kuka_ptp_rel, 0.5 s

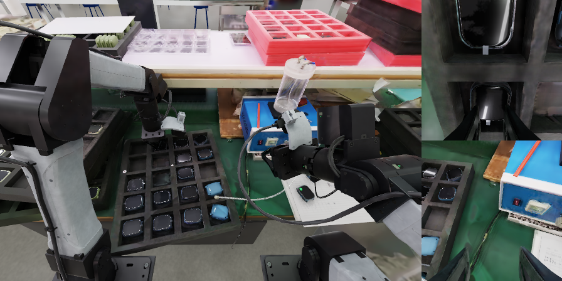R joints 9 36 30 -35 -10 -7, 229 -163 164, 71 29 -65, 37 -93 -2, 47. L joints -9 114 80 -55 -1 70, 368 173 47, 4 1 -100, -98 -19 -5, 25. Camera -62 2 516, 69 -2 -72, -1 -100 1

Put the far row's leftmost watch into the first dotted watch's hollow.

R: PTP_REL {A1 7.21, A2 1.31, A3 0.57, A4 0.87, A5 5.60, A6 4.36}
R: GRIP(46.6)
L: GRIP(24.3)
